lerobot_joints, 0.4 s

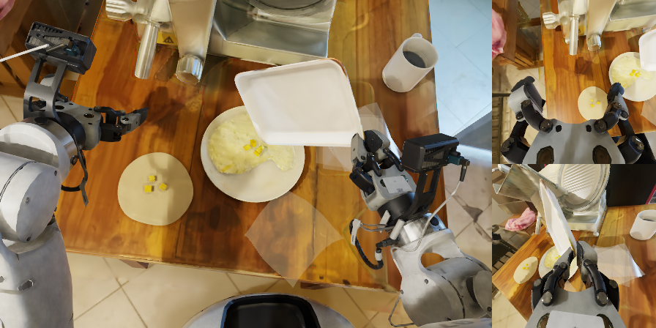R joints -97 -65 49 -125 -72 33 9, 387 -45 194, 95 29 -13, 26 -94 -23, 4. L joints 89 -75 -111 -118 58 -25 -65, 451 346 184, 77 -20 -60, -27 -96 -2, 120. Camera 151 197 698, 36 -12 -93, -4 -99 11
{"right_j1.pos": -96.7, "right_j2.pos": -65.1, "right_j3.pos": 48.8, "right_j4.pos": -125.1, "right_j5.pos": -72.0, "right_j6.pos": 32.6, "right_j7.pos": 9.2, "right_grip.pos": 3, "left_j1.pos": 88.8, "left_j2.pos": -74.9, "left_j3.pos": -111.2, "left_j4.pos": -118.5, "left_j5.pos": 58.0, "left_j6.pos": -24.8, "left_j7.pos": -65.3, "left_grip.pos": 100}

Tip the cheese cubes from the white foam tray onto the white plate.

{"right_j1.pos": -101.9, "right_j2.pos": -61.6, "right_j3.pos": 56.6, "right_j4.pos": -130.0, "right_j5.pos": -59.3, "right_j6.pos": 30.0, "right_j7.pos": 10.4, "right_grip.pos": 0, "left_j1.pos": 91.2, "left_j2.pos": -72.3, "left_j3.pos": -110.0, "left_j4.pos": -118.9, "left_j5.pos": 60.7, "left_j6.pos": -30.6, "left_j7.pos": -62.6, "left_grip.pos": 56}
